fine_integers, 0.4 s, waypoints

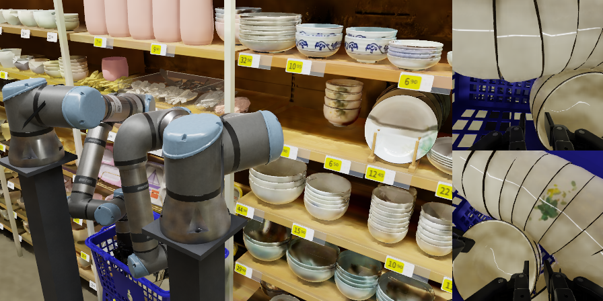R 278 122 -530, 2 30 -95, 62 -75 -22, 22. L 232 239 -531, -18 -17 -97, 13 -98 15, 29. Camera -569 -807 485, 75 55 -38, 59 -80 0
27846,12151,-52992,-26969,-9356,-1734,2243,23170,23906,-53146,29646,1731,-2812,2871

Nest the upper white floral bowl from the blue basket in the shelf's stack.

27743,12346,-53894,-26995,-9344,-1727,2188,23021,23635,-53986,29615,1725,-2809,2850
